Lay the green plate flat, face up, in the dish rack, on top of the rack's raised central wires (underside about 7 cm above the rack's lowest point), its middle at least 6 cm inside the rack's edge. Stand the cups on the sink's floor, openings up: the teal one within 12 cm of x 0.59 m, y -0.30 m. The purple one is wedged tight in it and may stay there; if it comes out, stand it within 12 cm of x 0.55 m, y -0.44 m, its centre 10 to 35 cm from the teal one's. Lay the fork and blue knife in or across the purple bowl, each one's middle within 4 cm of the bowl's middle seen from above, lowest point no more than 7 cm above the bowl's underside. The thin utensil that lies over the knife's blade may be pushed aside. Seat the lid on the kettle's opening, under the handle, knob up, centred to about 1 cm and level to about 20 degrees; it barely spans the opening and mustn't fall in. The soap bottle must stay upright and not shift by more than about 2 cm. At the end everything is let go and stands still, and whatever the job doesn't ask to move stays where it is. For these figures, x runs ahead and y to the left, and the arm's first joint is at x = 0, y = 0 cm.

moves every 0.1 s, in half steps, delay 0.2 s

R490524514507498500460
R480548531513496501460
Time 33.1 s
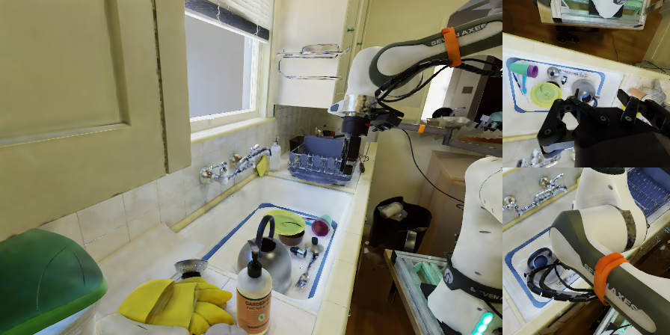C520 R569565413486597478473475407087e668477352

R473568542518494502460
R469584550522492500460
R468588553524490500467
R468586553522488500476
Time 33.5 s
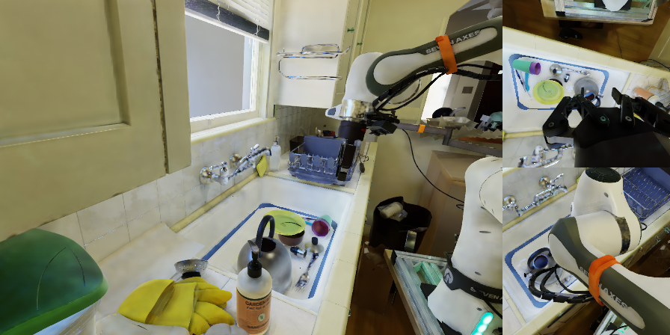C520 R566572417485598484473481406059e665475353

R466586554522488500485
R466584557523488499494
R467584556523490499500
R466586554525490498500
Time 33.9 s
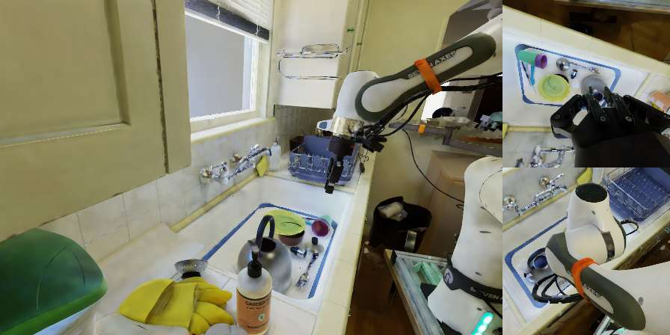C520 R561584423485599495477491403034e656472358

R466586554524490496500
R465584552523490494500
R464586553523492492500
R461588553525492491500
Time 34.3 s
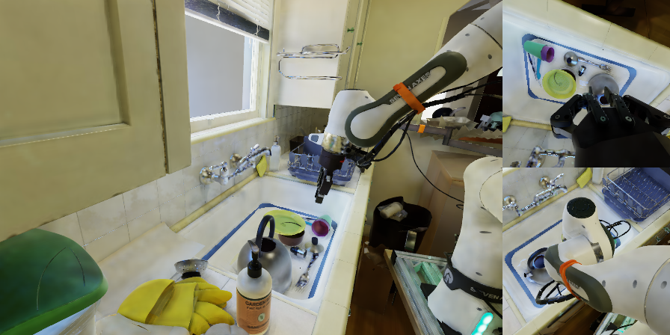C520 R556596430486599505480502402034e643470363

R458586552525494488500
R452586551524496486500
R451588552526498485500
R449586553524500486500
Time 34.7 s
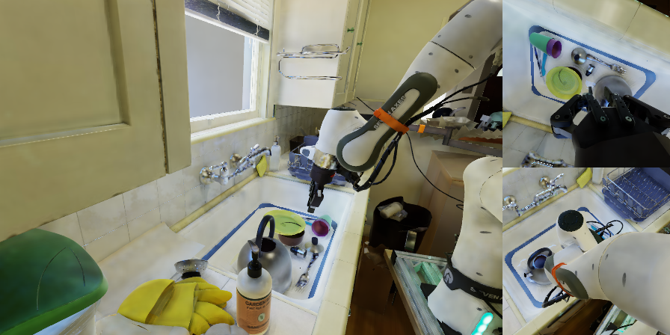C520 R552607436490598516484514402034e627470369

R450590555524500486500
R449590553524500486500
R448584552524500489500
R457564543519500492500
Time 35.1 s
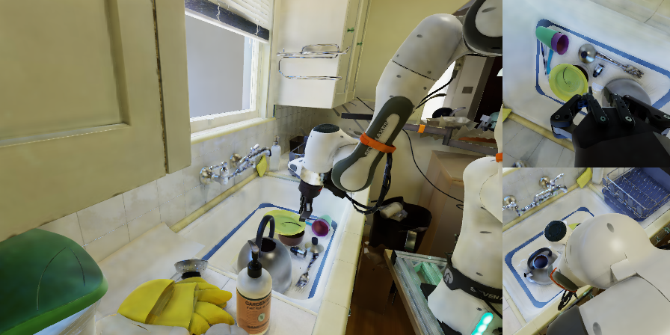C520 R547621442498596529487528405034e608475375

R462554540517500493500
R468544538516500494500
R471538536514500496500
R473534532512500497500
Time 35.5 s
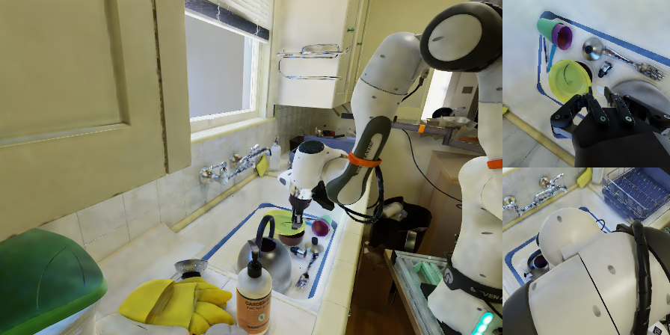C520 R543628445502594535489535407034e596480377

R476528528512500497500
R478524524511500498500
R480520521509500499500
R482518519509500499500
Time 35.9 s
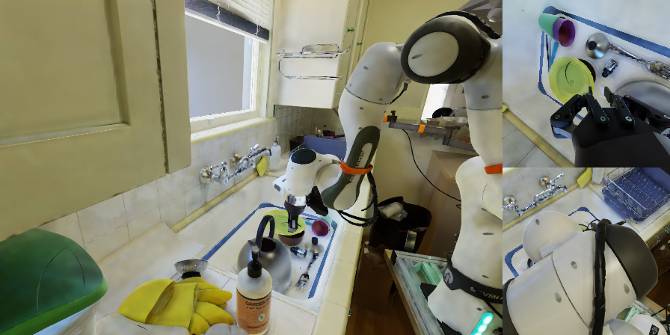C520 R541633448504592539490539409034e588484376

R483516518509500499500
R483514518507500500500
R486510514506500501500
R487506513
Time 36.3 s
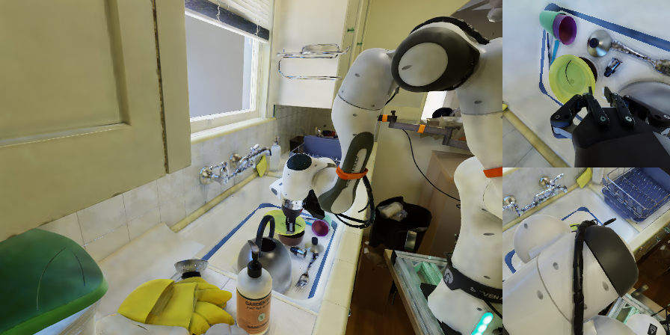C520 R539635449506591541490542410034e584487376

R491502511
R492500510
R493498507
R493498507
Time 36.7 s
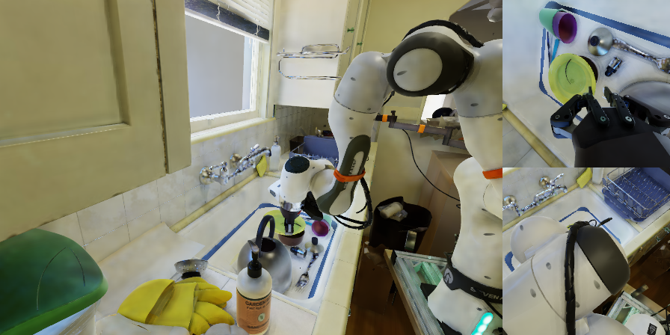C520 R539636450506591542490542410034e583488376

R494498506
R495500503
hold
hold
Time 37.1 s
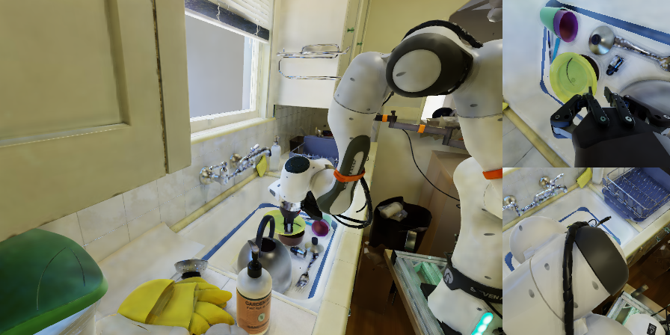C520 R538636451505590543490543410034e582489375

hold
hold
hold
R500518507
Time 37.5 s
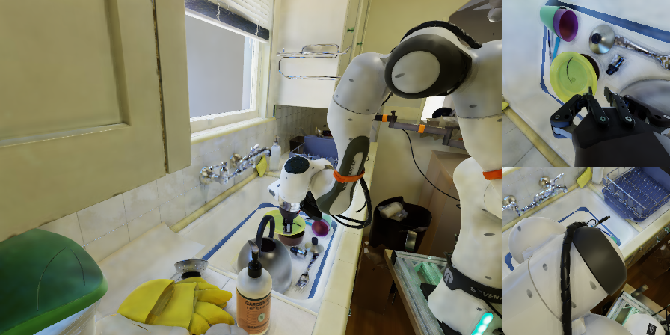C520 R538636451505590543490543411034e581490375

R499532513
R498542518
R499538517
R498536518
R499530517
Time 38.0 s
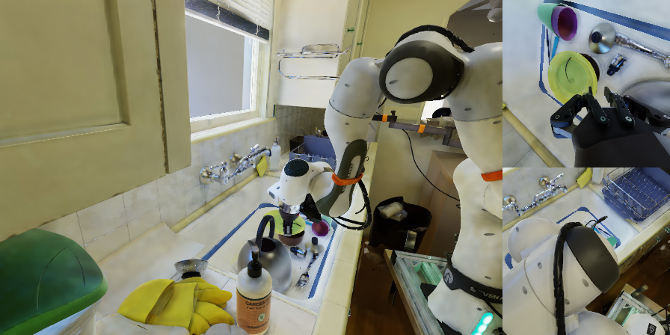C520 R538640452505590543491544411034e579492376

R499526517
R502524518
R501522516
R501522516
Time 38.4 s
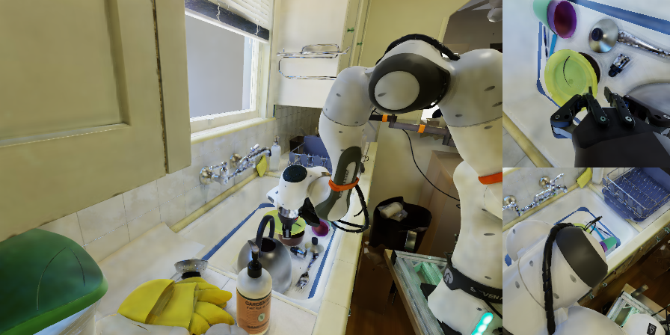C520 R538644454505590544491544411034e575496376

R501520516
R501516512
R501512509
R501508504
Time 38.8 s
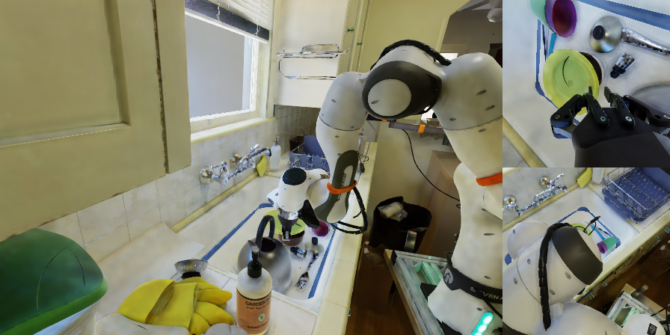C520 R538646455505590544491544411034e573498377

R501504504
R501502504
hold
hold
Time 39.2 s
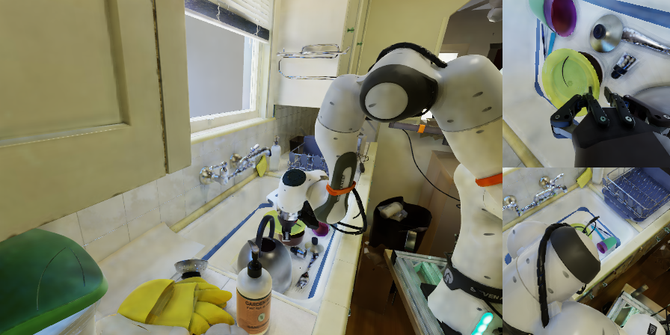C520 R538647456505590544491544411034e573499378

hold
R498504497
R497502495
R497500495
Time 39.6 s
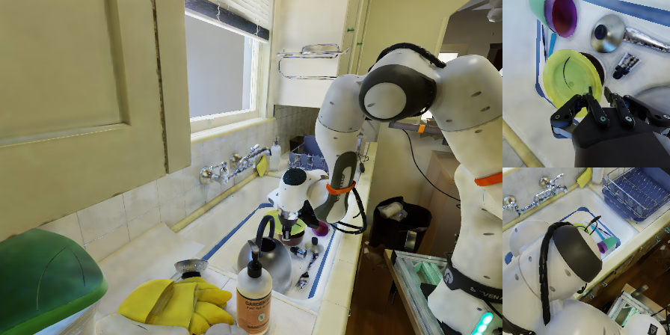C520 R538647456505590544490544411034e573499379

hold
hold
hold
R503498501
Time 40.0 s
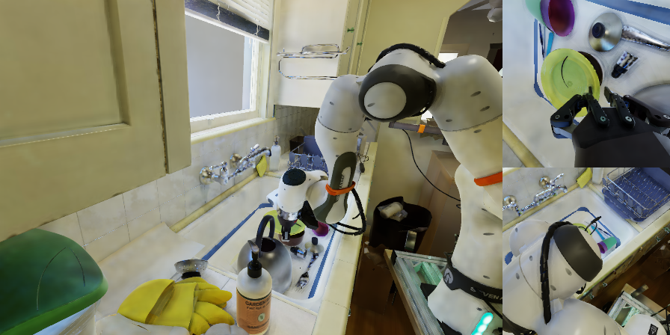C520 R537648456505590543489543410034e573499379

R503498501501498497466
R503498501502498499466
R503498501502500499469
R504498499502500499479
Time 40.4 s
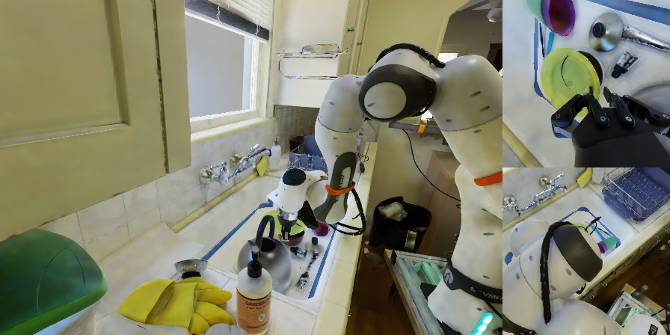C520 R537647456505590543490543410022e573499379

R506502494499500498487
R506506491499500498489
R506506491499500498490
R506506491499500498490
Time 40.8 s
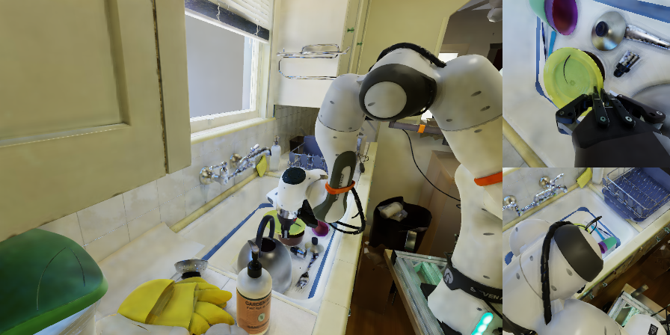C520 R537647457504590544490544411011e573499378

R506506491
R506506491
R507506493
R507506493
R507488500508500497490
R509470506517502496490
R508442512519502497490
R503418519521502498491
R500398524514502500493
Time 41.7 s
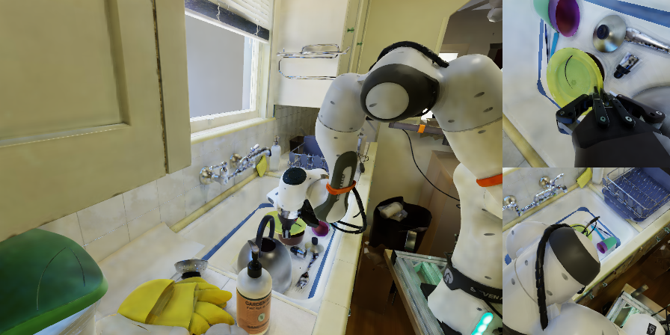C520 R538643457506587548493549413007e573497374

R500380524509504503495
R500398522503504505500
R499420517
R501446512
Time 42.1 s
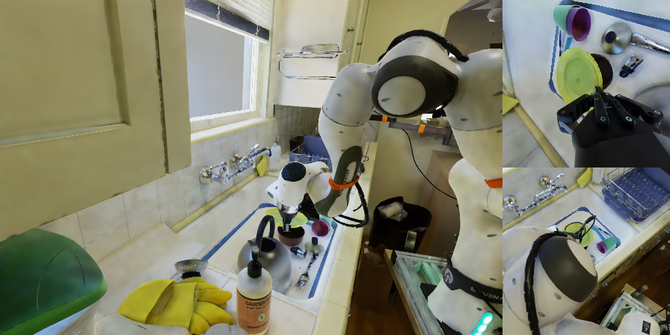C520 R538634459508585552492553415005e575494370

R499464510
R499472513
R497474514
R496476515
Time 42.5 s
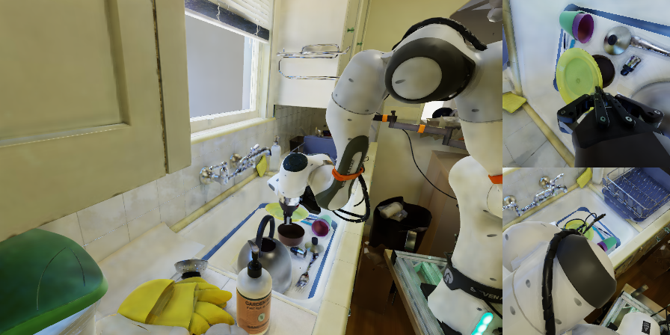C520 R539630459507586551491552415005e580489371

R497480514
R498486508
R498494504
hold
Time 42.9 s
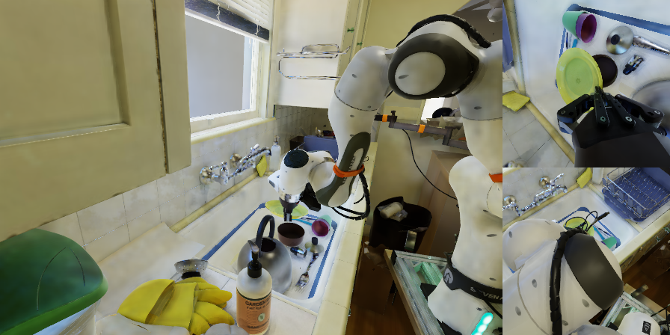C520 R539627461506585552491552415005e582488371

R499504498
R499506498
R499506498
R499506498
R499506498
R499506498
R499506498
R499504498
R497504499
R497502499
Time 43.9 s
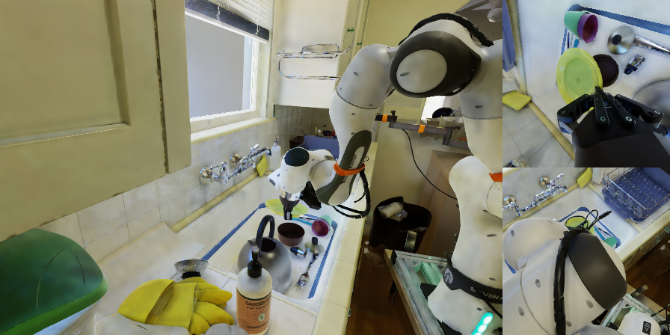C520 R539627461506585552491552415005e582487371

hold
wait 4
R511458519503508498496
R523418535504516495496
R537380548506522494496
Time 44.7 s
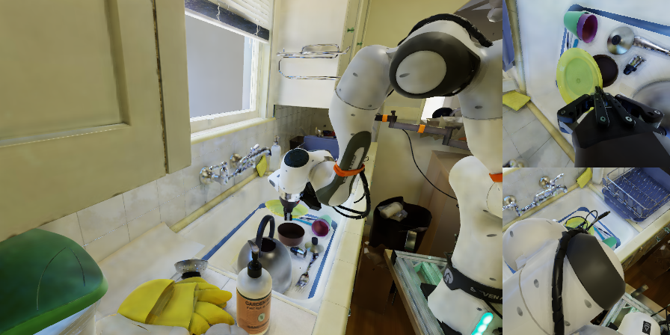C520 R539626462508585553491553416005e584486371

R543354550503524493496
R550344546499524496496
R554344541498526494496
R555352543497524495496
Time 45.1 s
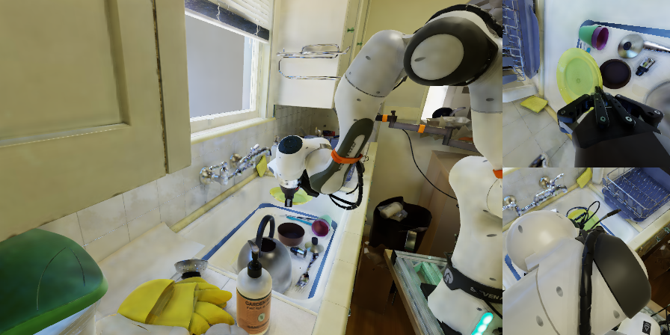C520 R544607471519581555482558421005e594481372

R556360547498524494496
R554376563498522494496
R557388578501522494496
R551414584501518494496
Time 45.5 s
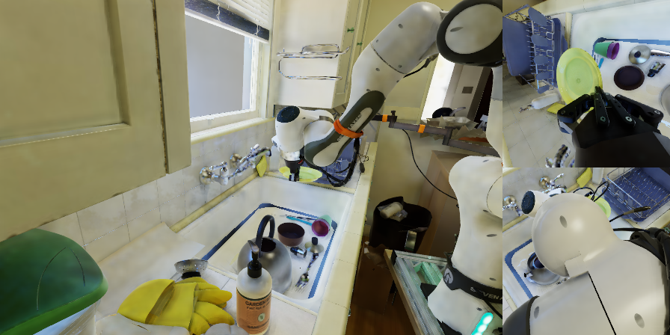C520 R551589479527580554475560424005e603476372

R546434587503516493496
R541450586503514493496
R527472566503510493496
R523482571503508493496
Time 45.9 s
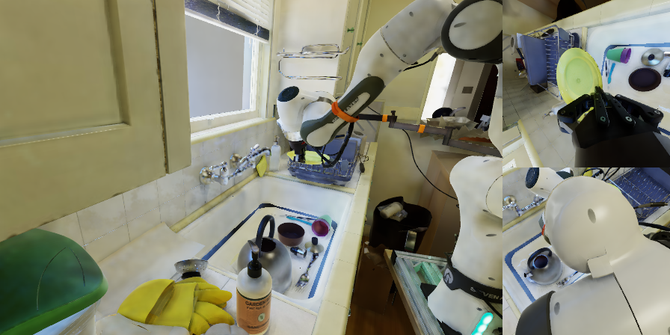C520 R558577491534578553469562428005e606475374

R525488580504508492496
R529486594504508492496
R524490578503506493496
R524490583504506495496
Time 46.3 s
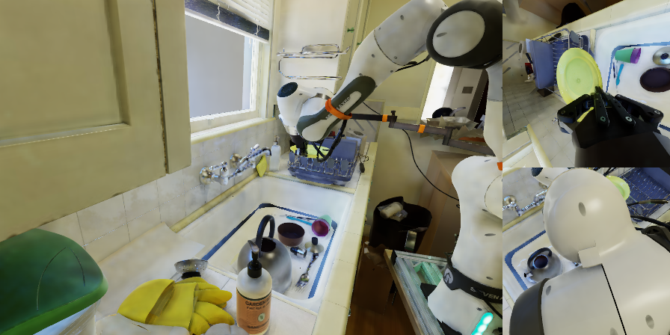C520 R561574500538576553468564431005e602477376

R520490588504504495496
R524488600507504496496
R517492583505502497496
R517498587503502498496
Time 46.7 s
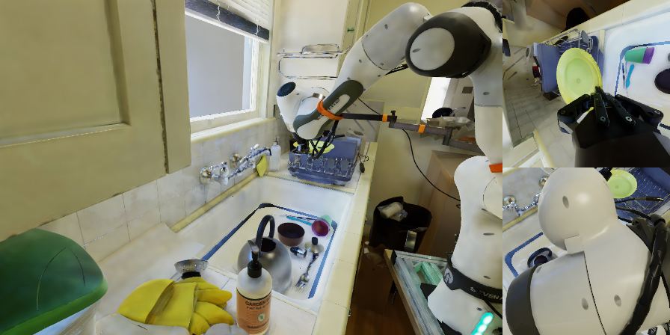C520 R566571510542574553467567433005e596481380

R517502590502502499496
R520502602503502501496
R515502584
R519512586498498504496
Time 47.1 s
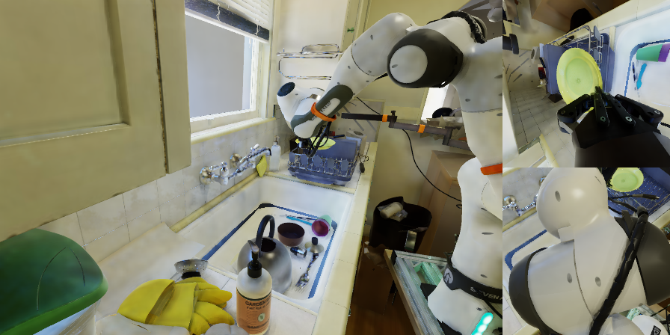C520 R569571521544572553466568436005e592485385

R517520587496496508496
R522526598492496510496
R519518581494496509496
R521526582493494512496
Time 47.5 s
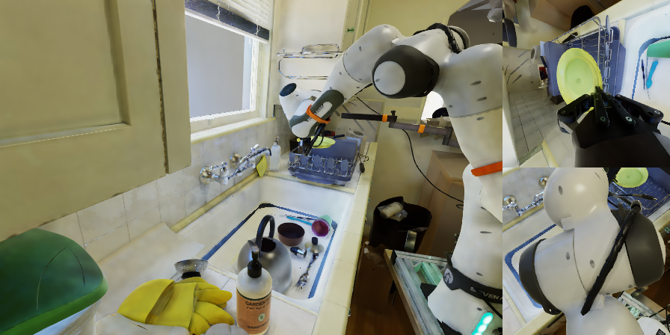C520 R574573532542575551463566434005e590490393

R520534583490492514496
R521540589486490519496
R518530577491490516496
R522530579491490516496
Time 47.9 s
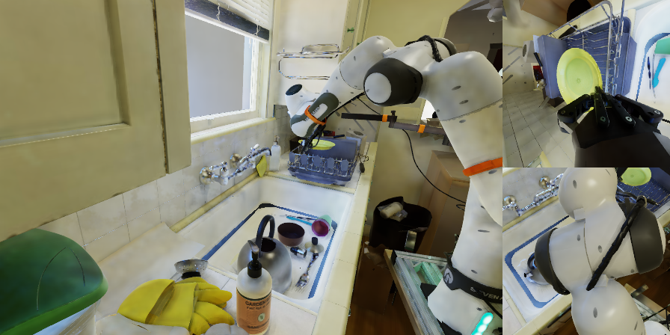C520 R578578542537580548461560430005e591495401

R517530575491490516496
R512530572491490516496
R512528569493492514496
R510522558493494512496
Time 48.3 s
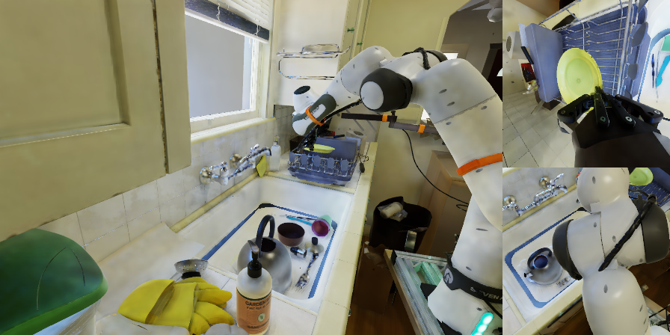C520 R581582549531584545459554426005e594500408

R506522544497494509496
R502520532497494507496
R500520524496496505496
R498518523499496506496
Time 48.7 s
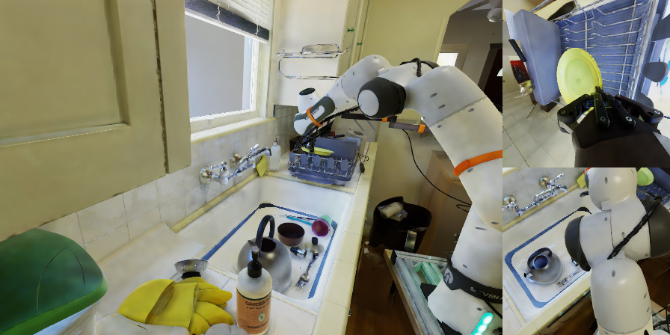C520 R583586555527586543459551424005e596504414

R500516522499496506496
R502516521499496506496
R502514521499496506496
R503512519499496506496
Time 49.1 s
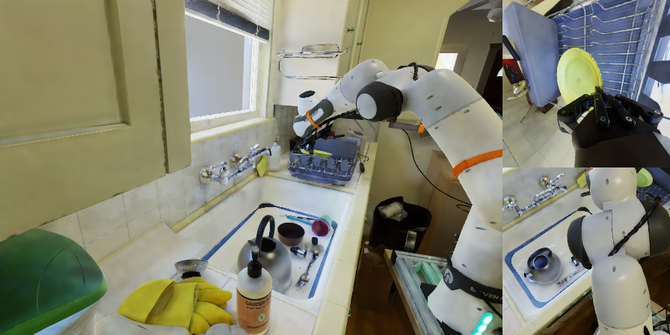C520 R583589556526587542459550424005e596506416

R502510518499496506496
R500508514
R501506512
R501506512
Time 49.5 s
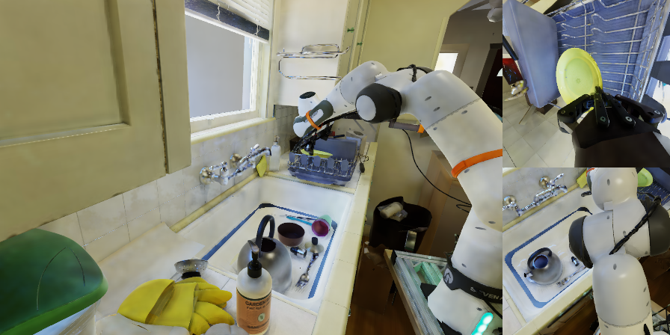C520 R583590557526587542459549424005e597507417

R501506512
R499506510
R500506507
R498506504
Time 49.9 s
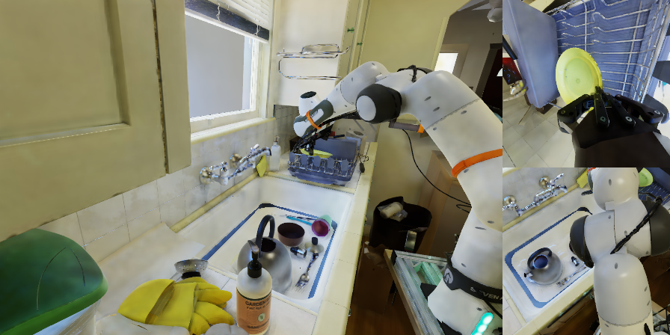C520 R583590558524587542459548423005e597507417

R498506501
R497504499
R498504497
R498504497
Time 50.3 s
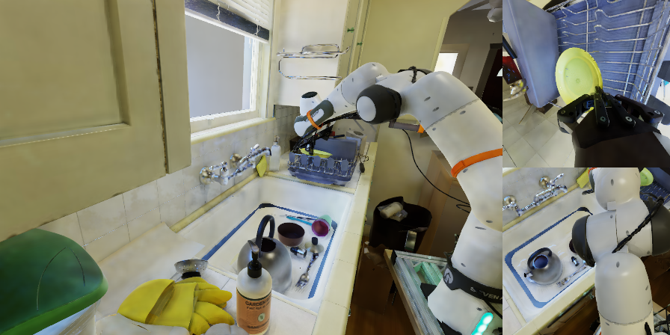C520 R583591559523587543459549423005e598508418

R498504497
R498504497
R498502497
R498502497
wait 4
R498500497500500500534
R498496497500500500534
R501488497500500500531
R508472502501500497522
R512430504502502496514
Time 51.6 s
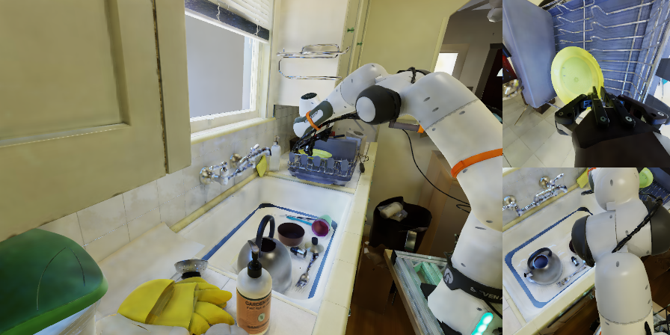C520 R581593558522588542458547422025e597508418

R512392504502502496506
R508358490
R505336475
R511368473
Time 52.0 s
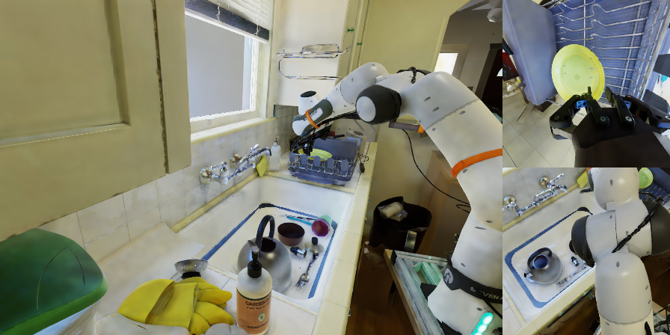C520 R580586558521588542458547422039e598507417

R516408477501502494500
R523448484500502493500
R529472490501502490500
R529480490501502490500
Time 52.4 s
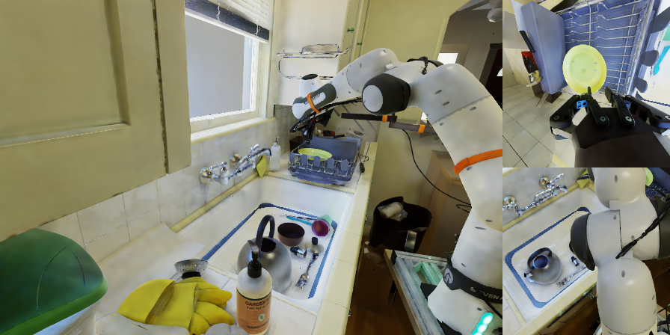C520 R578572556519589542457546422039e599502414

R529476493501502490500
R524474493502502492500
R514478493
R507484493
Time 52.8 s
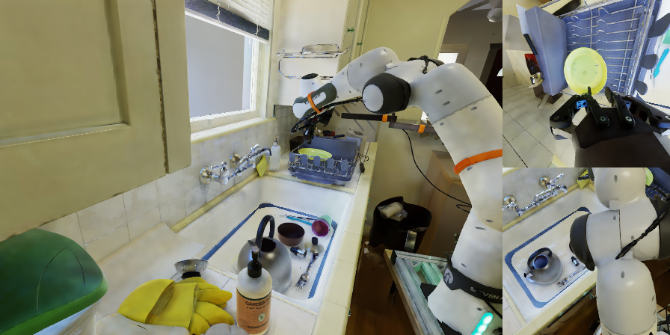C520 R581571556523588542459548423039e599501413

R503494493
hold
hold
hold
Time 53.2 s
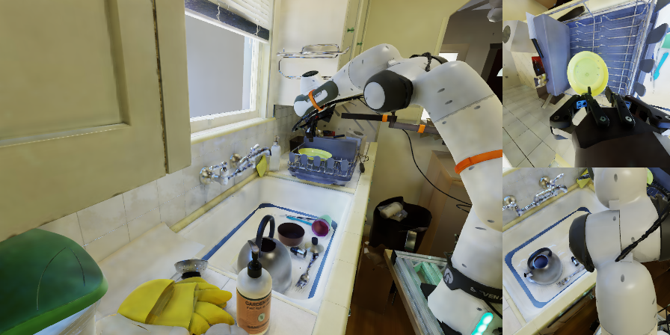C520 R582569555524588542459548423039e599500412

R498502504
R498500504
R496500505
R496500505
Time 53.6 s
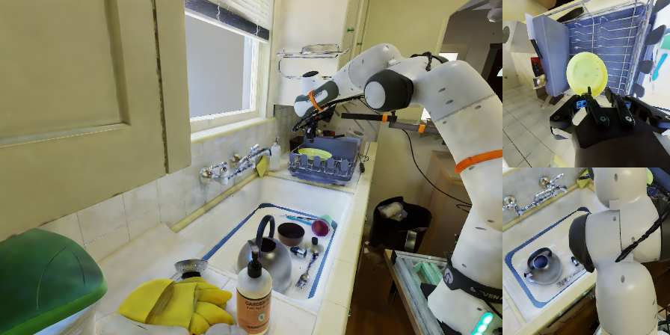C520 R582570555524588542459548422039e599500412

R498500504
R498500504
R498500504
R498500504
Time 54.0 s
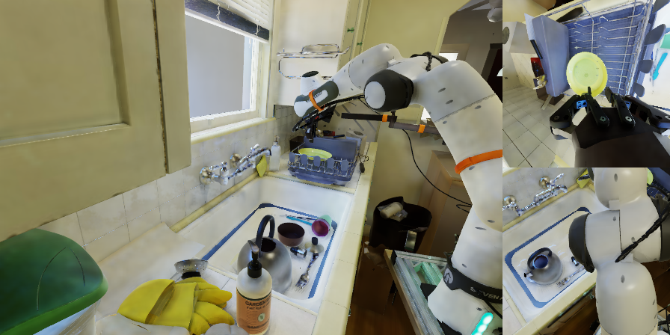C520 R582570554524588542459548423039e599500412

R487498477498492494540
R475498449496484486540
R467498426492478481540
R463498405489474481538
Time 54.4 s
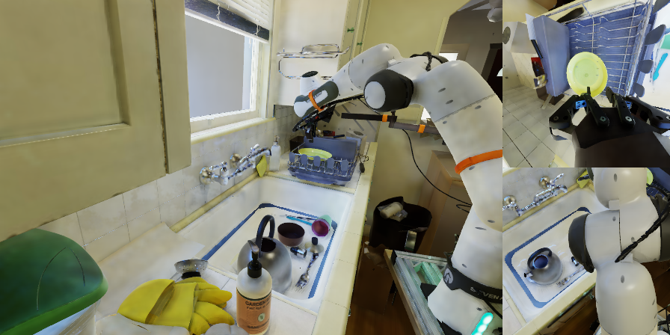C520 R581570553525587543462549422050e599498411

R466496395488472479530
R475496394486472478521
R479498394486472478513
R483500391484472477500
